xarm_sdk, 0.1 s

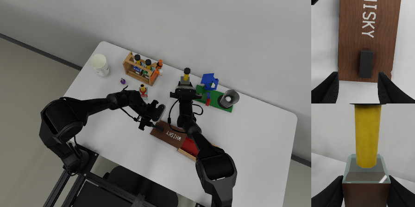R 511 8 106, 89 33 -30, 36 -93 4, 44. L 288 61 75, -2 -52 -86, -100 4 0, 40. Camera 109 -19 869, 31 14 -94, 42 -91 0
right.set_servo_cartesian([511.2, 7.7, 105.7, 173.0, -72.2, 27.6])
right.set_gripper_position(375)
left.set_servo_cartesian([287.5, 60.7, 75.4, 179.9, -31.0, -91.9])
left.set_gripper_position(341)

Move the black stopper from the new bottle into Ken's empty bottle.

right.set_servo_cartesian([523.1, 3.5, 98.5, 176.8, -78.8, 18.3])
right.set_gripper_position(0)
left.set_servo_cartesian([308.2, 65.5, 93.7, 179.2, -31.4, -85.8])
left.set_gripper_position(339)
